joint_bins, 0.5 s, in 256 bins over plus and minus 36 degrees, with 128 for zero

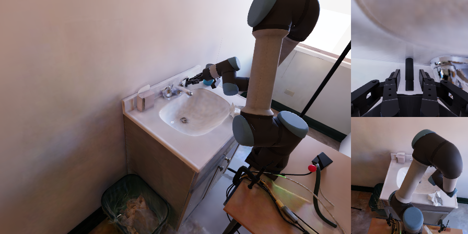R joints -224 -62 132 -192 -49 133, 577 -149 48, 74 19 -64, -26 97 0, 34. Camera 28 716 626, 44 -61 -65, -74 -66 12

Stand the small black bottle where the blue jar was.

131 134 124 124 126 131 102
